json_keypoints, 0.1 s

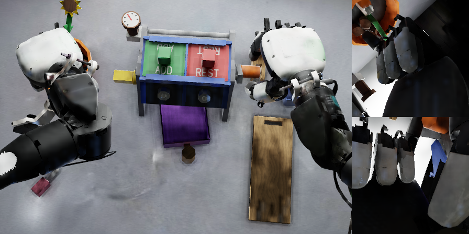R 557 -80 82, 10 77 -63, -98 -2 -18, 37, tips 44 105 69, 46 42 75, 27 74 5, 40 74 -9, 51 73 -27. L 505 233 84, 40 -40 -83, 74 67 3, 28, tips 35 -100 69, 35 -45 71, 12 -75 5, 24 -76 -10, 38 -78 -26. Camera 229 24 890, 27 3 -96, 11 -99 0
{"right": {"points": [545.2, -172.4, 158.3, 585.2, -79.6, 87.5, 528.7, -80.9, 77.2], "thumb": [43.6, 105.1, 68.9], "index": [45.6, 42.3, 74.7], "middle": [26.9, 74.4, 4.6], "ring": [40.2, 74.2, -8.9], "little": [51.3, 72.9, -27.0]}, "left": {"points": [457.5, 280.2, 183.6, 522.9, 248.9, 85.0, 487.2, 216.6, 83.3], "thumb": [35.3, -100.0, 69.4], "index": [35.1, -45.5, 70.8], "middle": [12.3, -74.6, 4.9], "ring": [24.2, -76.4, -9.7], "little": [38.0, -77.5, -25.9]}}

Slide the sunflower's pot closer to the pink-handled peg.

{"right": {"points": [545.2, -172.4, 158.3, 588.0, -79.5, 88.0, 525.8, -81.0, 76.6], "thumb": [43.6, 104.7, 68.8], "index": [45.7, 43.1, 74.5], "ring": [40.2, 74.2, -9.0]}, "left": {"points": [457.2, 280.7, 181.1, 522.5, 248.7, 82.9, 488.1, 217.5, 81.2], "thumb": [35.4, -99.3, 69.2], "index": [35.1, -45.9, 70.7]}}
